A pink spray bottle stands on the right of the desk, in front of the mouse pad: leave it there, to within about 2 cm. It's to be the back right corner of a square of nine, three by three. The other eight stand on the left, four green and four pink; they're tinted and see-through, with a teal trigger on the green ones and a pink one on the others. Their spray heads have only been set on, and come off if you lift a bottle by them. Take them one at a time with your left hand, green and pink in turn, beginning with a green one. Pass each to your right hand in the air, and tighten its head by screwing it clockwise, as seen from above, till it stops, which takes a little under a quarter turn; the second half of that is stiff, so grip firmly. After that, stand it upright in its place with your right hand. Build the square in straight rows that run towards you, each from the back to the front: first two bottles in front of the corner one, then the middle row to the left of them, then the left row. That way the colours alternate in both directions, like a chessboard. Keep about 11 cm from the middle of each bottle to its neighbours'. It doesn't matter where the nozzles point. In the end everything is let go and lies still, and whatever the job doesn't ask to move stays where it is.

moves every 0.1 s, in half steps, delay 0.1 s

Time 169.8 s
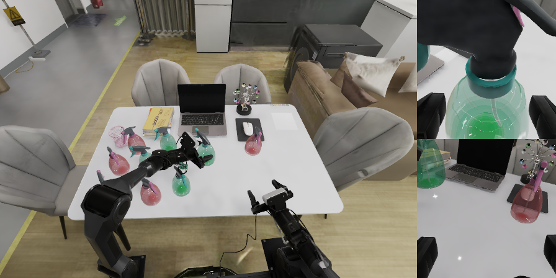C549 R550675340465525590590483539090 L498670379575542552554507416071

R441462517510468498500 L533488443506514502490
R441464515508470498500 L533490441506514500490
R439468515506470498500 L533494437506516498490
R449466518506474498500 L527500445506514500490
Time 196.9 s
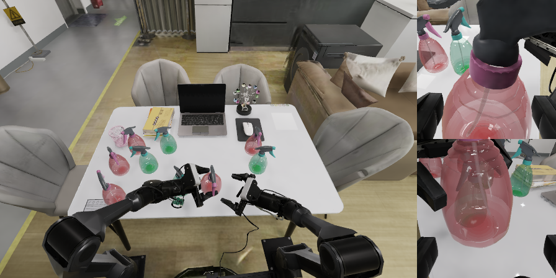C549 R518675339416528546543483589089 L503668342587535536530520407076

R495496522494502504500 L507498530500490500490
R495496522494502504500 L507498532500490500490
R495496522496504504500 L505500532500490500490
R497498520494506506500 L501498528498490498490
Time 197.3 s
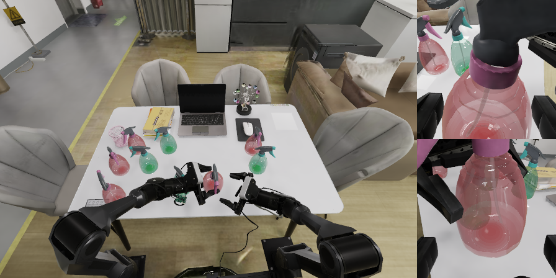C549 R516674339415529544540482590089 L505669344587535535529521407076

R499498520494508506500 L497496522498490498490
R503498522494508506500 L495492518498488498490
R505498524494508506500 L495490518498488498490
R505498524494510506500 L495490518498488498490
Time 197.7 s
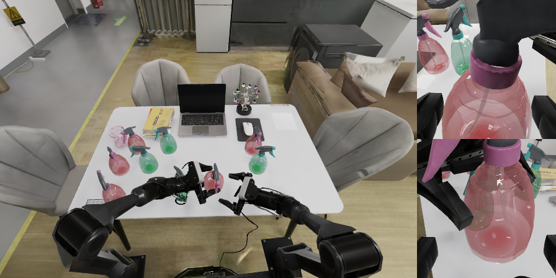C549 R515674338414529542539482590089 L505670345587536535529521407076

R503498522494508506500 L495490518498488498490
R503498520496508504500 L495492516500490498490
R503498514498506504500 L496494510500494498490
R504500508 L498496504
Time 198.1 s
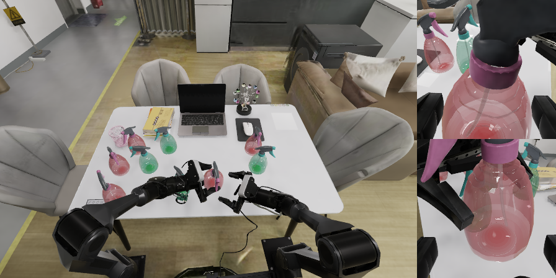C549 R515674341415528544541485590089 L505669347585535539534520408076

R502502504
hold
hold
hold
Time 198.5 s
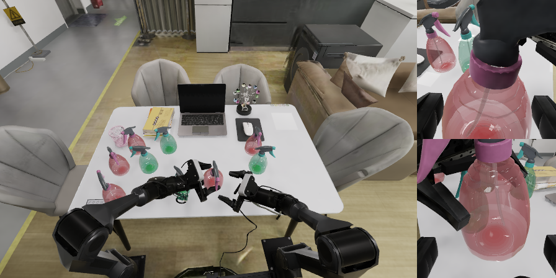C549 R516674341415528545543486589089 L505669347585535539534520408076

hold
R481508517504500500500
R460516534508500502500
R444518541508500502500
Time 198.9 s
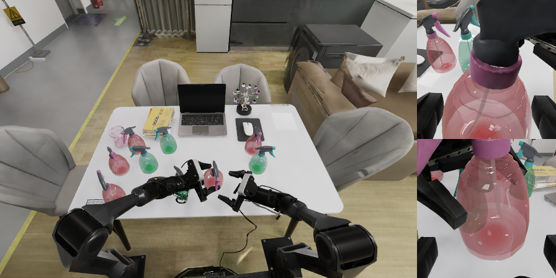C549 R513676343415527545543486589089 L505669347585535539534520408076

R442512539508500500500
R453506528
R463500518
R474496509
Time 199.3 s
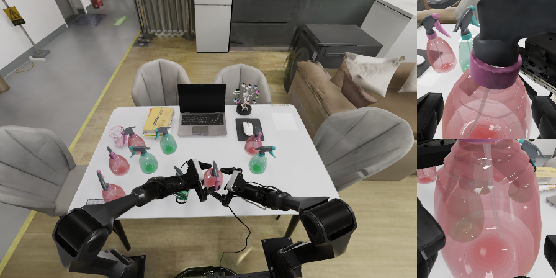C549 R506680349416527546544485589089 L505669347585535539534520408075

R482492503
R488488499504496502500
R490486498506496502500
R490486496506496502500
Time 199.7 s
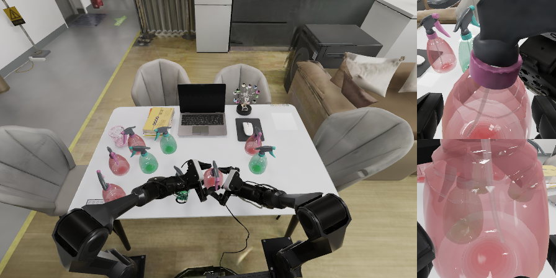C549 R504681350416528547544485588089 L505669347585535539534520408075

R490484496506496502500
R492484496506496502500
R494486496504496502500
R494486496504496502477
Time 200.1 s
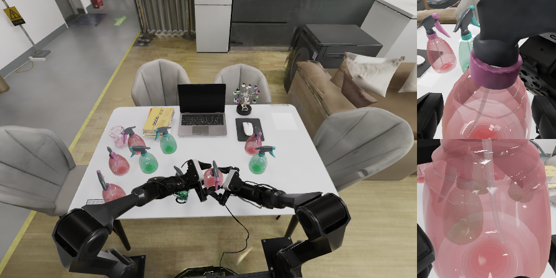C549 R504680350416527547544484588089 L505669347585535539534521408075

R496488496504496502477
R498490498504498502483
R498492498502498502484
R498492498502498502485
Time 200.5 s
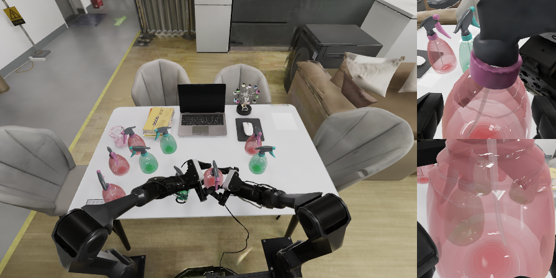C549 R504680350415527546543484589083 L505668347585535539534521408075

R498492498502498502485
R498494498 L500504500498500500515
R498494498 L500504500498500502515
R498494498 L500504500498500502512
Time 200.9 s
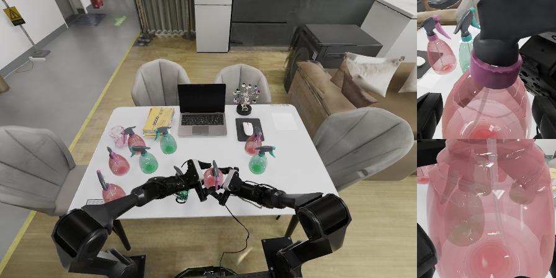C549 R503678349415525545542483589083 L505668347585534539534520408088

hold
R504510502
R504510502
R502510502 L484494495
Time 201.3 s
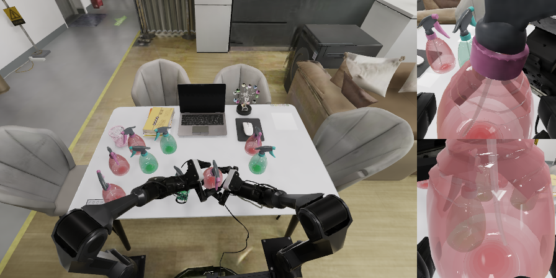C549 R503678349414524545542483589083 L505668347585535539534520408088

R502510502 L468488489
R502510502 L445480477
R502508502 L429476469
R502506502 L431480467
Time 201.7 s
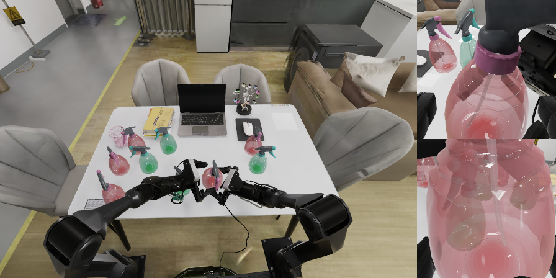C549 R503678349414525545542483589083 L498664344585534539533521408088

R502510502502504496490 L435476487496488494500
R502514504504506492490 L434472507492474490500
R504514504506506490490 L443474529489464483500
R504516500504506490490 L452478544485458481500
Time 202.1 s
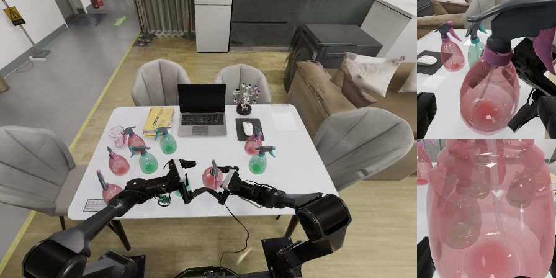C549 R504679351416526548544479587083 L489658343584530545541519411088

R504516498504504492490 L457486556483454481500
R502514498504504494490 L457490560481450481500
R502514498504504494490 L461490558479450481500
R502514496504504492490 L465488554479452481500
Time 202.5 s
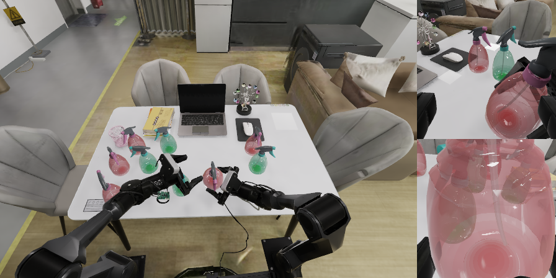C549 R504681352419528552546475585083 L483654351574526562563507422088

R502514498506504490490 L476482547477456481491
R504516498506504490490 L482476543477458481491
R504516498507504488490 L493474532475460481489
R504518498509504488490 L501476524473462483494
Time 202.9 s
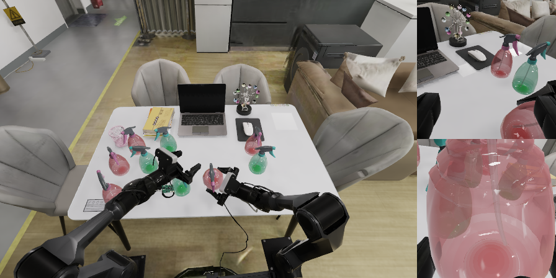C549 R505683352422530555547469583083 L481651357561527575579491439078

R504520498509504486490 L512488507469468487492
R504520498509504486490 L518498495466472492494
R504518500509504484490 L523512479464476496491
R504518500511506484490 L523518471462478500493
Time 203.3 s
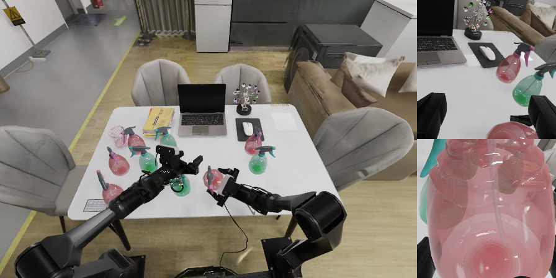C549 R505685353426533559547462580083 L484648356550537578586471458068

R504518498511504484490 L524524463460482504491
R506518498511504484490 L522526457458486508494
R506516498509504484490 L522530449455492510491
R504516498509502484490 L521532445457496512494
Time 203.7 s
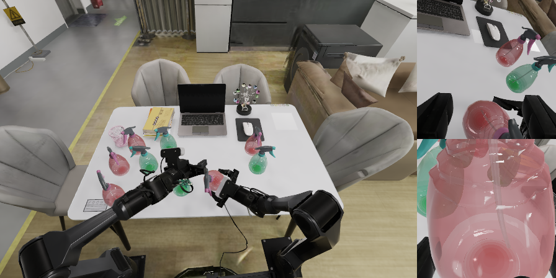C549 R506688354431535564546453575083 L489650348544555571588460477056

R502514496509502486490 L516532447461500514492
R502512494509500488490 L512530455467500517494
R502510494506500490490 L508526464475502517500
R500504494504498494490 L503520482487502515500
